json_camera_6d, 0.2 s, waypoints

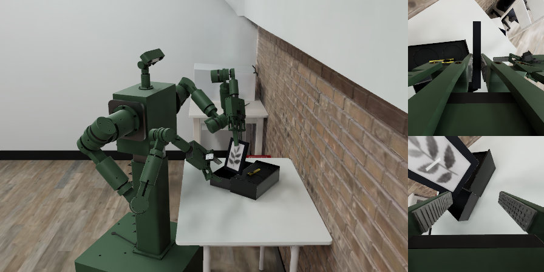R 75 167 1775, 63 50 59, -3 78 -62, 85. L 159 32 1809, 6 97 -22, -75 -11 -65, 14. Base. Head 0 50. Camera 893, 0 -94 -34
{"right": {"position": [0.075, 0.167, 1.775], "rotation": [0.774, -0.373, -0.512, -0.033, 0.783, -0.621], "gripper": 0.085}, "left": {"position": [0.159, 0.032, 1.809], "rotation": [0.654, -0.204, -0.729, -0.755, -0.105, -0.648], "gripper": 0.014}, "base": [0.000, 0.000, 0.000], "head": [0.000, 0.871]}

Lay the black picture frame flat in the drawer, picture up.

{"right": {"position": [0.075, 0.166, 1.775], "rotation": [0.774, -0.373, -0.512, -0.033, 0.783, -0.621], "gripper": 0.085}, "left": {"position": [0.160, 0.031, 1.809], "rotation": [0.653, -0.204, -0.729, -0.755, -0.102, -0.648], "gripper": 0.000}, "base": [-0.014, -0.014, 0.016], "head": [0.000, 0.869]}
